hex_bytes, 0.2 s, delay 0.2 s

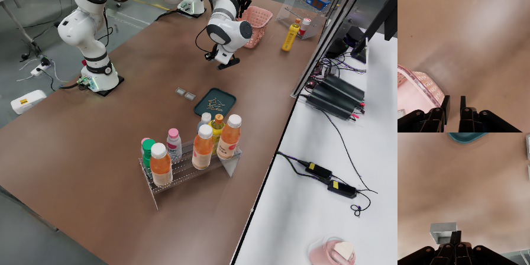R 106 713 1027, -31 77 56, -85 3 -52, 1. L 294 648 1392, 4 99 -11, -95 1 -32, 18. Camera 884, 5 81 59, 100 -6 0

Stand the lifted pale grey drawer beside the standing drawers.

9039E78846CD7AA6CAFD86C661C81E82C7CC74DCC0
